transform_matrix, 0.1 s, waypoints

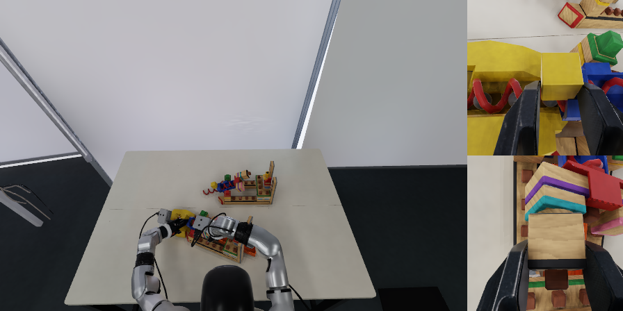R 321 60 135, 29 26 -92, 92 -35 19, 31. L 409 191 82, 65 -61 -46, -42 -79 46, 25. Camera -64 -9 1015, 67 -3 -74, -4 -100 0
right matrix: 0.274 0.917 0.289 0.321 0.899 -0.351 0.263 0.060 0.343 0.187 -0.921 0.135; gripper: 0.031
left matrix: 0.638 -0.416 0.649 0.409 0.108 -0.785 -0.610 0.191 0.763 0.459 -0.455 0.082; gripper: 0.025

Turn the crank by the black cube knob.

right matrix: 0.258 0.905 0.339 0.332 0.889 -0.359 0.283 0.061 0.378 0.228 -0.897 0.145; gripper: 0.019
left matrix: 0.670 -0.397 0.627 0.403 0.103 -0.787 -0.609 0.188 0.735 0.473 -0.486 0.071; gripper: 0.010
